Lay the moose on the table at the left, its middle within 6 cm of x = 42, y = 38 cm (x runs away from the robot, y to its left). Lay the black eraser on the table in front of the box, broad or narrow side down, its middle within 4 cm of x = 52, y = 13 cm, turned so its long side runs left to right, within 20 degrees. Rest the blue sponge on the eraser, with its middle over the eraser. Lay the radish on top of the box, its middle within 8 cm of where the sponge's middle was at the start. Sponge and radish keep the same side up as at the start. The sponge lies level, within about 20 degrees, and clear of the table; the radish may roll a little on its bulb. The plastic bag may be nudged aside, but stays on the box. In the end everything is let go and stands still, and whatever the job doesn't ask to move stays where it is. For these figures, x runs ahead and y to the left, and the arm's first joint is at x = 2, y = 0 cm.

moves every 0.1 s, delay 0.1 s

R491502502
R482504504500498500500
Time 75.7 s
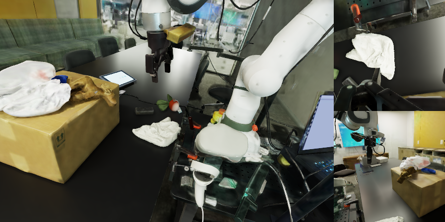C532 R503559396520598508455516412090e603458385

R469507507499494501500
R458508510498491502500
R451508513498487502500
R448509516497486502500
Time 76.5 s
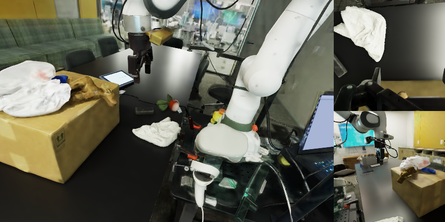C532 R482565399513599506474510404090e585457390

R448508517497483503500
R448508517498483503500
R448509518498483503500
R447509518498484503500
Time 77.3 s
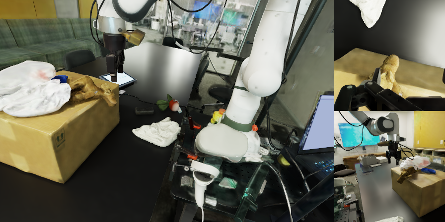C532 R456570405505600503503502400090e564461397

R459506514499488503500
R463506513499489502500
R467504513499490502500
R468503513499491502500
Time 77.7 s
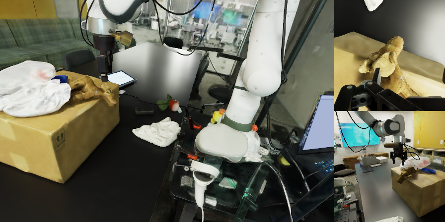C532 R447573407503600501514500401090e556464400

R472502512500492502500
R475502511500494502500
R479502510500496502500
R481501510501497501500
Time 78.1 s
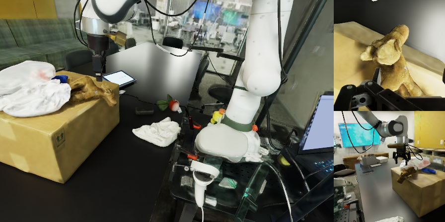C532 R441574408501600499519499402090e551467402

R482501510501497501500
R482501510501497501500
R483501510501497501500
R486500510
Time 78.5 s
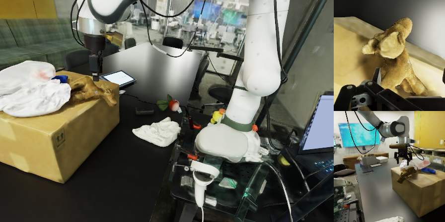C532 R437575409500600499520499402090e549468403

R489500509
R492499508
R493498508
R494498508
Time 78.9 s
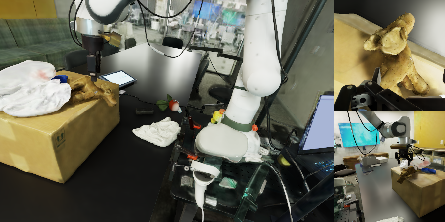C532 R436575409500600499521499402090e547469403

R495498508
R495498508
R495498508
R495498508
R496498508
R496498508
R496499506
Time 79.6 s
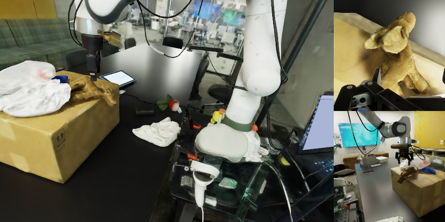C532 R435575410500600499521499402090e547469403

R497499505
R498499505
R498499505
R498499505
R498499505
R498499505
R498499504
R499499503
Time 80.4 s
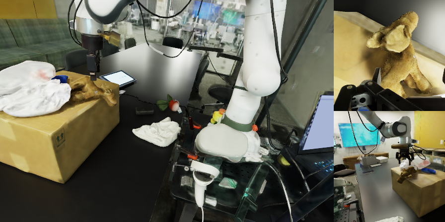C532 R435575411500600500522500402090e547469403

hold
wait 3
R501507500
R500514500
R499526500
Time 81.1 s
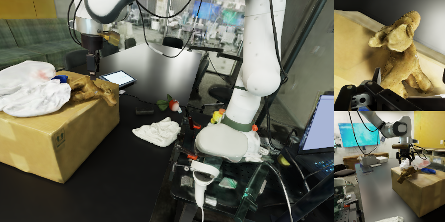C532 R435576411500600500522500403090e546470404

R498532500
R497528500
R496526500
R497522500
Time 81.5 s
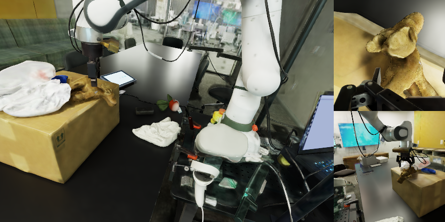C532 R435584412502600500523499403090e543472405

R497519499
R498516499
R499512499
R499511499
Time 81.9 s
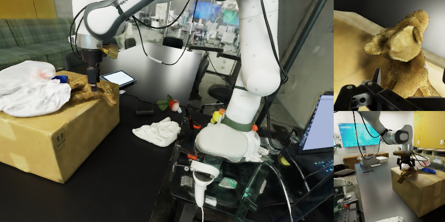C532 R434588412502600500523499403090e540474406

R499511499
R500511499
R500512498
R500511498
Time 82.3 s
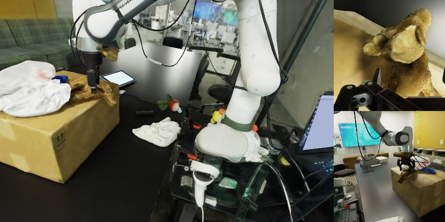C532 R434591412502600500523499403090e539475406

R500508498
R500505498
R501503498
R501502498
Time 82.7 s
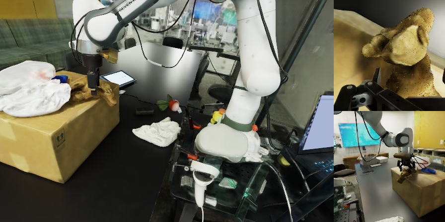C532 R433592412502600499523499403090e538476406

R502502498
R502501498
R502500498
R502500498
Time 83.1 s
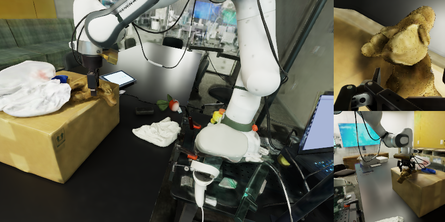C532 R433593412501600499523499403090e538476406

R502499499
R502499499
R503499499
R503499499
R503499498
R502499498
R502498498
R502498499
R502498499
R502498499
R502498499
R502498499
R503498499
R503498499
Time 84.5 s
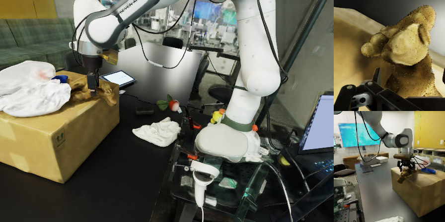C532 R433593412500600500523500403090e538476406

R503498499
R503498499
R503498500
R503498500
R502497500500500500460
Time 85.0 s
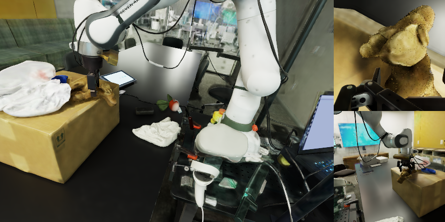C532 R433594412500600500523500403090e539475406

R502497500500500500460
R502497500500500500460
R502497500500500500460
R502498500500500500460
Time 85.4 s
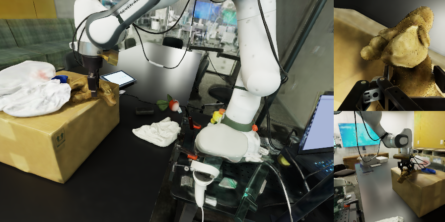C532 R433593412500600500523500403058e539475406

R503499500500500500460
R502500500500500500460
R502500500500500500460
R501500500500500500460
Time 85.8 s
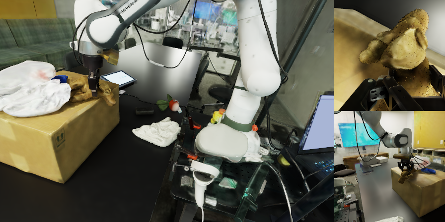C532 R433593412500600500523500403054e539475406

R501500500500500500460
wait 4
R505490499
R508480499
R517471495
R526464492
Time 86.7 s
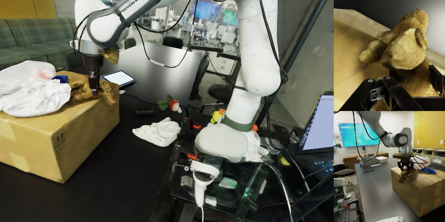C532 R434590412499600501523501403053e542473405

R538469486
R546477480
R551487475498501498490
R552493472497501498490
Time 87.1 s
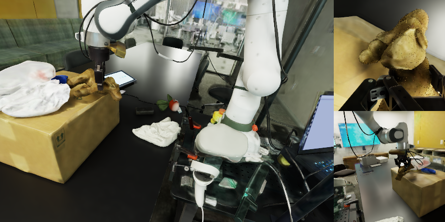C532 R444583409499600502523502403053e551467402

R550498471497501499490
R547499471
R544503469498501500490
R541505468498501499490
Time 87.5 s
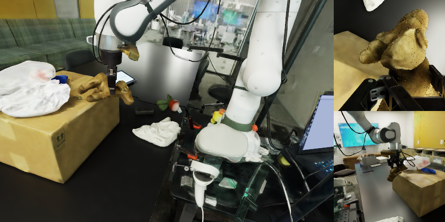C532 R458584402501600501523501403053e560462398

R536509464498501498490
R530513462498501498490
R522518460498501498490
R516522459498501497490
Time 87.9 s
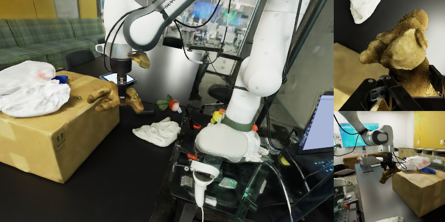C532 R469588393504600502524501403053e565460395

R509525459498502497490
R503528459498502497490
R498532460498501496490
R495535460498501496490
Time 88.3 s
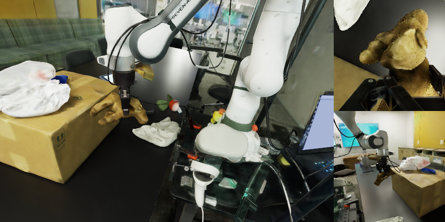C532 R473595382508600501523499403053e562461394

R493537461498500496490
R491536460498500496490
R489536459498500495490
R488535458499501495490
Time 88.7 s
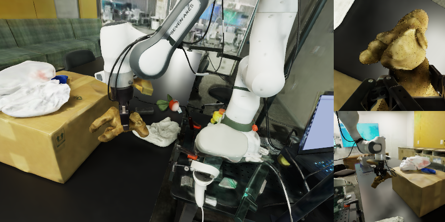C532 R476605372512599501523498403053e555465393

R487536458499501495490
R487536457498501496490
R487537457498500496490
R488537457498500496490
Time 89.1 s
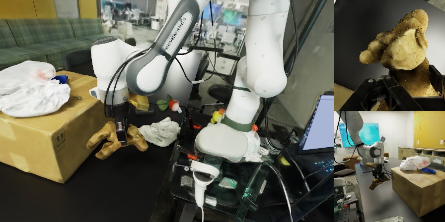C532 R476615362516599501523497403053e546470391

R488537457498501495490
R488537457498501495490
R488538457498501495490
R488539458499501495490
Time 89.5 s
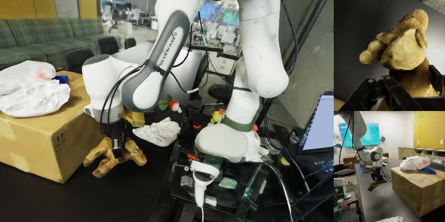C532 R477624351520598500523496403053e537477389

R488541459499501495490
R488543461499501495490
R488545467499501496490
R488545473499501496490
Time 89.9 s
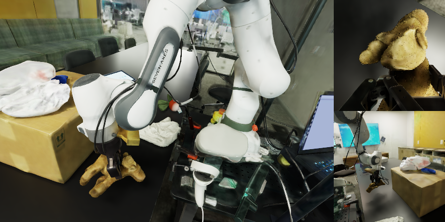C532 R477634341524597500523494403053e529485385

R487538480
R486534484
R486530487
R487526488
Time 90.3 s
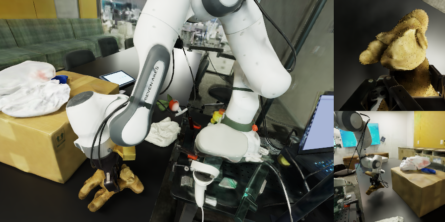C532 R477643337526597499523493403053e523492383

R488523489
R489520490
R489518491
R490517492
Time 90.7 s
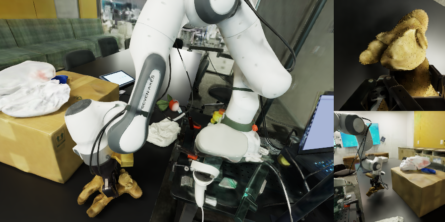C532 R476648336526596499523493403053e521496382

R490517493
R490517493
R491516493
R491513493
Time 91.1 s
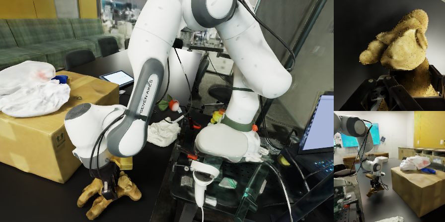C532 R476650335526596499523493403053e520498381

R491510494
R491508494
R491507495
R493506496
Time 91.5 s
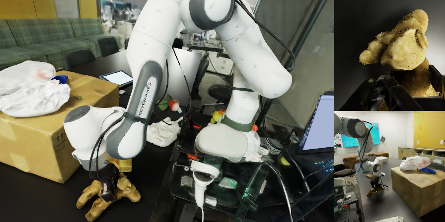C532 R475652334526597499522493403053e519500380

R496505497
R499503499
hold
hold
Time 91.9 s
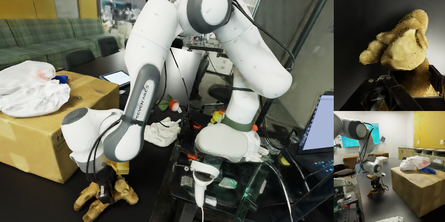C532 R473653334526597498522492403053e518502380

hold
hold
R501499501501500500537
R501498501501500500537
R501498501501500499537
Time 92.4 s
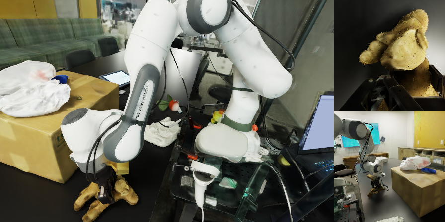C532 R473653334526597499522493403060e518502380

R501498500501500499529
R498488501501500499520
R496478502501500499511
R493460504
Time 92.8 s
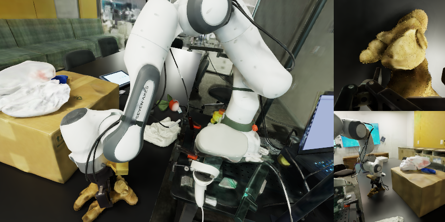C532 R472653333525597499521493403090e519501380

R491444507
R494439516
R498440524
R506454535498500499500
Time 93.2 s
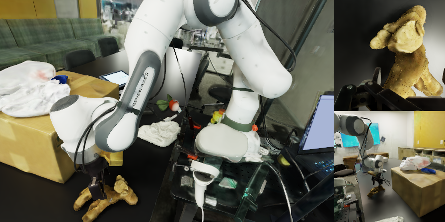C532 R466640336524597501521496402090e522495382

R514467543497499499500
R521481548497498499500
R524489548496498499500
R524493546496498500500
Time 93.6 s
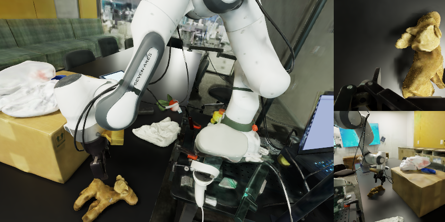C532 R467633349524597502521497402090e526488387

R522494546496498501500
R521494546496498502500
R519493547497497503500
R519493548497497503500
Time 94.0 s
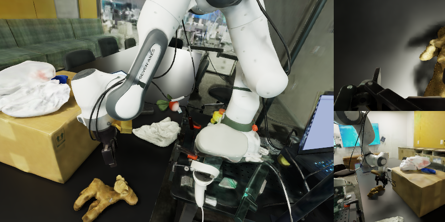C532 R470634363523597501521496402090e528485393

R519493549498497504500
R518493549498497504500
R518494549498497504500
R518494549499497504500
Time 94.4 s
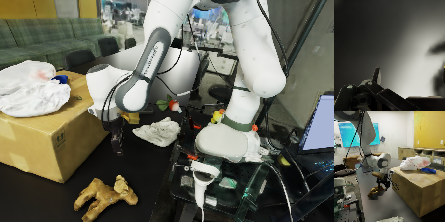C532 R472635377520598500522495403090e531482398

R518494549499496504500
R518494549499496504500
R518494549499496504500
R517494549499496504500
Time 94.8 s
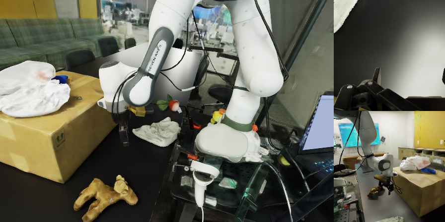C532 R475635391518598500523496403090e533480403

R517494549499496504500
R517494548499497504500
R517495548499497504500
R517495547499496504500
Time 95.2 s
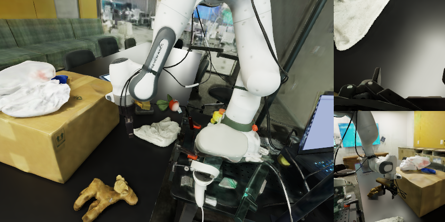C532 R477636406515599500523497403090e535479408

R516495547499496504500
R516495547499496504500
R515496547499496504500
R515496547499496504500
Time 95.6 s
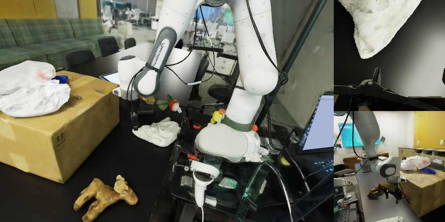C532 R480636420513599501525497403090e537478414

R514497546499496504500
R513498546499497504500
R512499546499497504500
R511501546499496504500
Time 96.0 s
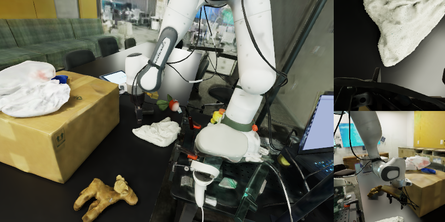C532 R482636435510599501525498403090e540478419

R510502546499496504500
R507504546499496504500
R505506547499496504500
R503508547498496504500
